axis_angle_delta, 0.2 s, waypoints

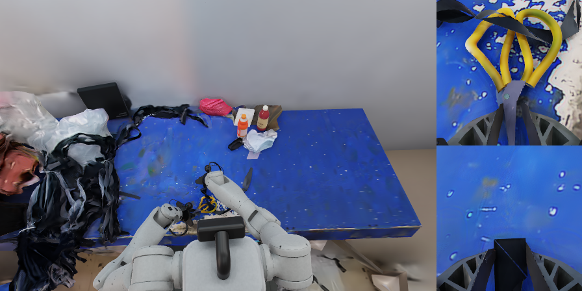R 550 63 30, 52 27 -81, 22 -96 -17, 32. L 352 122 16, 33 -49 -81, -86 -52 -3, 22. Camera -104 8 1305, 57 -3 -82, -7 -100 -2

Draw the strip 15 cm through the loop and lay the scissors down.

right position: 0.0 -0.3 -0.4; rotation: -0.51 -0.15 -0.85 1.1; gripper: 0.0
left position: -0.1 0.0 -0.1; rotation: 0.74 -0.62 -0.27 0.5; gripper: 0.0
